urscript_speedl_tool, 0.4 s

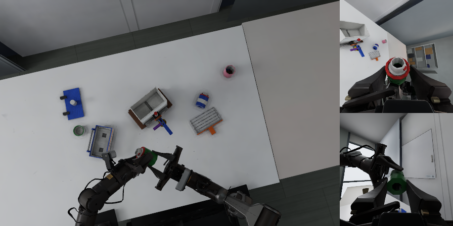R -63 1097 3, -79 -46 41, 46 0 89, 45. L -86 1081 15, 71 37 60, 48 -88 -2, 59. Camera 1499, 0 99 15, 100 0 0

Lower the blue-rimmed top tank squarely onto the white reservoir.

speedl(in_tool([0.003, 0.002, -0.001, 0.02, 0.01, -0.08]), a=5) # right
rq_move(255) # right
speedl(in_tool([0.017, -0.016, -0.119, 0.04, 0.15, 0.04]), a=5) # left
rq_move(106) # left
